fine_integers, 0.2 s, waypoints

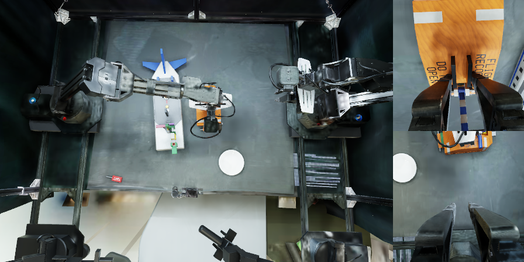R -4 -262 257, 0 48 -88, 100 0 0, 17. L 36 -56 58, 20 4 -98, -6 100 2, 24. Camera -248 -16 963, 18 0 -98, 3 -100 0
-380,-26171,25682,-19414,-19421,-4975,1660,3644,-5593,5779,-848,29416,451,2408

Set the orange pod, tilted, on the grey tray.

-352,-26168,25665,-19415,-19421,-4974,1592,3829,-5545,9551,-1950,29529,268,0
